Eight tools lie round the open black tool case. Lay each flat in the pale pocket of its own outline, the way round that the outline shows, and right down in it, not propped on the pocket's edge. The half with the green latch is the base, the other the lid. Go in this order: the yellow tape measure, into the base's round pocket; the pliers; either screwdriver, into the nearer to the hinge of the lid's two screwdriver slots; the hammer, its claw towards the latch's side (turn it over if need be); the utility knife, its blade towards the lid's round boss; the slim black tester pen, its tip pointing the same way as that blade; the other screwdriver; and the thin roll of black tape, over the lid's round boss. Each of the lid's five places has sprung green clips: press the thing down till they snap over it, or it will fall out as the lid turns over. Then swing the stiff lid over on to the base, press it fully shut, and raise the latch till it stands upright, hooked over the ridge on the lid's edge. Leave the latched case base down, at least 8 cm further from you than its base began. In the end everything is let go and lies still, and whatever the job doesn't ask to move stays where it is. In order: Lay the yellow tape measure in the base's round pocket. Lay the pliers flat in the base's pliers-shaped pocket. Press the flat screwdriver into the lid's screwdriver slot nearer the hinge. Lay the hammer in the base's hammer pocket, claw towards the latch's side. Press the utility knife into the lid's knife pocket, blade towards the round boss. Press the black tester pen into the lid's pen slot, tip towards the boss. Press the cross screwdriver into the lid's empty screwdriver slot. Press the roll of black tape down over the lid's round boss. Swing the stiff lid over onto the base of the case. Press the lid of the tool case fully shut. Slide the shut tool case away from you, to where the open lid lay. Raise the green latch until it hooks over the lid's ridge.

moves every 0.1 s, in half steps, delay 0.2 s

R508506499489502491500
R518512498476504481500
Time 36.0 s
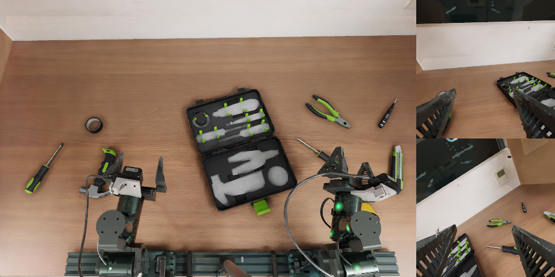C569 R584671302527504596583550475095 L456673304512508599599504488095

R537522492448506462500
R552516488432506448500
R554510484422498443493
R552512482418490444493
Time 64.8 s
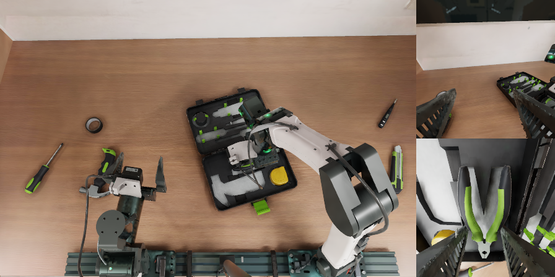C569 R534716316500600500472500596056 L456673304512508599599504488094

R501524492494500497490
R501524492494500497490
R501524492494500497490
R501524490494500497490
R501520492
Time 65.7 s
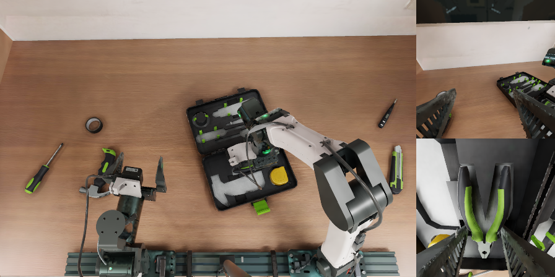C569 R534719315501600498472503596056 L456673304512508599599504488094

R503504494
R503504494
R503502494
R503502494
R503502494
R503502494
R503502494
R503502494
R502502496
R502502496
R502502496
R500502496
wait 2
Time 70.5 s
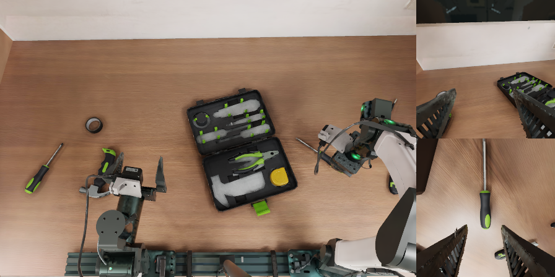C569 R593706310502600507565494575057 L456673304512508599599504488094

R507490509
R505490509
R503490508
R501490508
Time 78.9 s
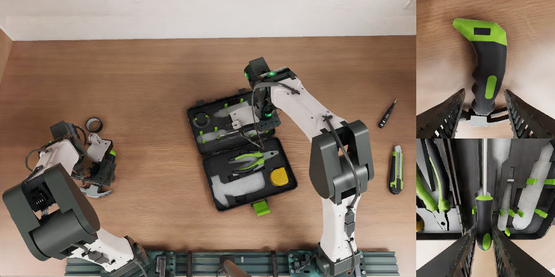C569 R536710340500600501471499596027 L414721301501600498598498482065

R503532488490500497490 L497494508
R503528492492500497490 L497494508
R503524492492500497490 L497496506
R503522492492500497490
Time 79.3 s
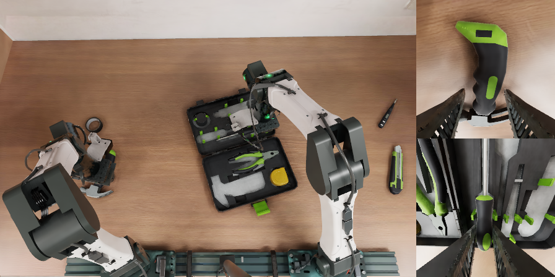C569 R536714339501600498471502596027 L414720302501600499598499482065

R503522494
R500518500
R500512504500500500490
R500510504
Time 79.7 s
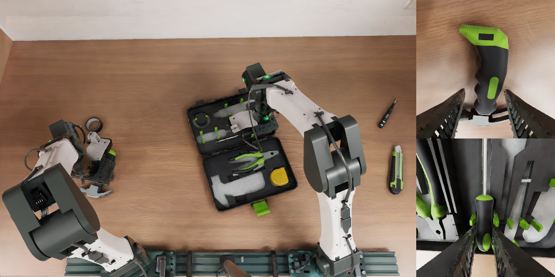C569 R536717339502600496471505596027 L413720302501600499598499482065

R500510500
R500510500
R502510500
R502510500
R500510500
R500510500
R502510500
R502510498
R502510498
R502510498
R502510498
R500510498
R500504500 L500500500500500500460
R500500500500500500490 L500500500500500500460
R500500500500500500514 L500500500500500500460
R500500500500500500514 L500500500500500500460
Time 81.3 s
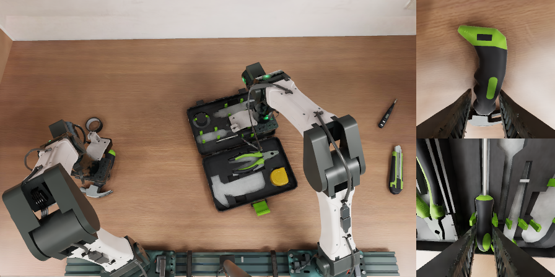C569 R536717339502600496471505596027 L414720302501600499598499482044

R500500500500500500512 L500500500500500500460
R503500494
R503500492
R503500492
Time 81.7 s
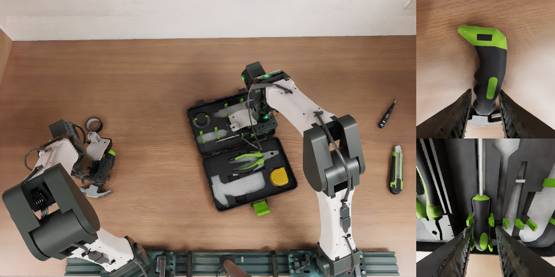C569 R536717340502600497471503596039 L414720302501600499598499482044

R503500494
R502500496
R500500496
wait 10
R500490498502500500500 L500486500
R500482498 L500472500
R500458498506500503500 L504446504
R500436498509500505500 L507422507506504503490
R506408505513504506500 L541418513510514503490
R509380513519508508500 L575426517513526506490
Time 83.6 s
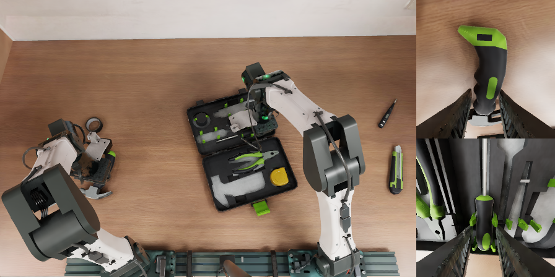C569 R536717338502600495471506596040 L414717301503600496598497482043

R548384505523530511500 L621450512512538501490
R583398495527552511500 L647470501508544499490
R620426488529574511500 L659488484502544496490
R637446482527584511500 L653494479501540494490
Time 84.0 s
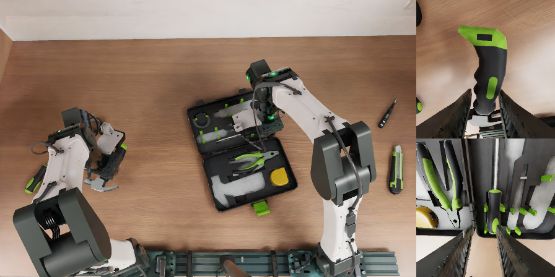C569 R540707334501600496478504597040 L427707304499600502593502464043

R644458474525590513507 L653492479501538494490
R648460471525594513507 L657492480503538494490
R651460469527598513506 L662492478503538494490
R652460471529598511500 L659490480503538494490
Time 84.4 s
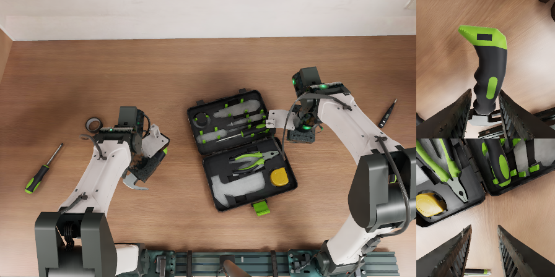C569 R563704328499600505521496598045 L454705304500600504578502437043

R653462469529598511500 L652488487503536494490
R655464469527596511500 L649486499502536496490
R651464469527592509505 L651488499502536496490
R644464472527590507505 L655488498502540496490
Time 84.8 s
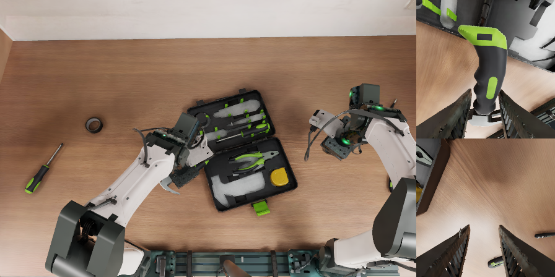C569 R589703320499599514569490572049 L481705301502600504557502418043

R646464471527590507505 L640496492502536496490
R653464469527592507500 L622502490502530498490
R655468469528592505500 L585520478500516500490
R650472471526588505500 L564532471500508500490
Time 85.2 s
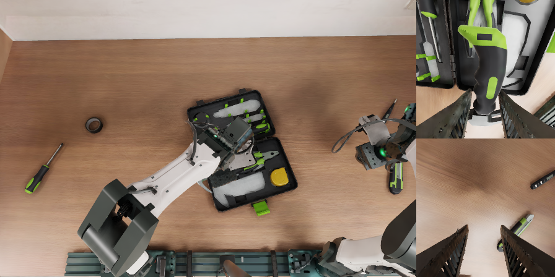C569 R611703313503598520593490534055 L504704301505600505537503407043

R618490485522568503500 L537536472
R593502499518550500500 L525536477498496502490
R557504511515528496500 L503538478495494507490
R535504512513516495500 L490542481493494511490
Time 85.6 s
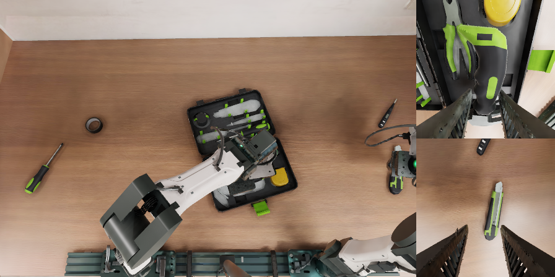C569 R634705305510596524598494484056 L518708297507600505527503404043

R525492511511508495500 L485536486493496509490
R518490504506506497500 L485532486493496507490
R517484506507504495500 L489522489495496506490
R519482506507502495500 L491516489496496504490
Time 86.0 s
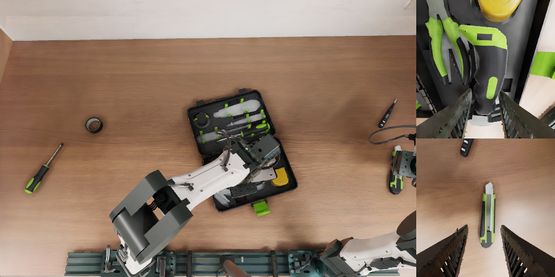C569 R637708306512596526597495476056 L518713295503600503527502404043

R519482506507502495500 L491512491
R519482506507502493500 L491512491
R517482508507502493500 L491512491
R511484505505500494500 L491512491
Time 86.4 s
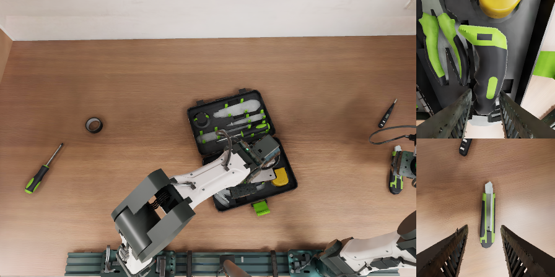C569 R638708306512596526597495475056 L518714295502600502527501404043

R507484505 L493510491
R507486505 L497506494
R507486505 L498502496
R507486505
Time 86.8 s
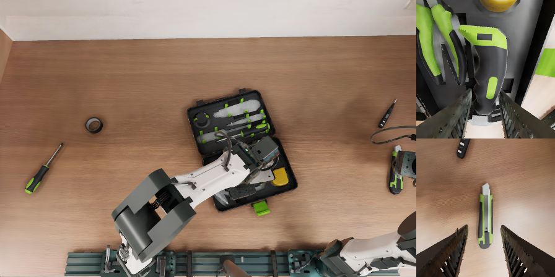C569 R639708306513595527596494474056 L517715294501600501529501404043

R506486505
R505488507
R504490504
R502496502
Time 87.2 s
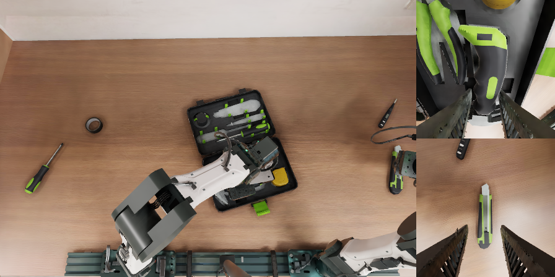C569 R639707306514595528596494474056 L516715294501600501529501404043

hold
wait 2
R501514506498500504500 L504500500
R505530511495500506500 L506500499502502498490
R505556511491500509500 L510500497
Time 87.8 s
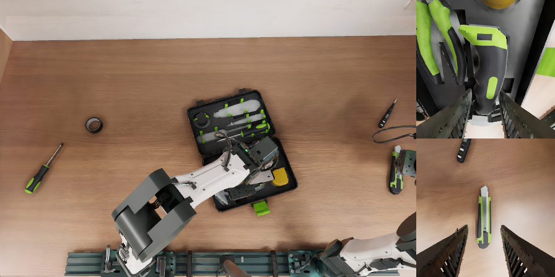C569 R640706307514595529596493474056 L516715294501600501529501404043

R497588506486500517500 L510500497502504498490
R490590497484500516500 L508498497
R490576497486500515500 L504500500
R492548497491500509500 L500504498500502502490
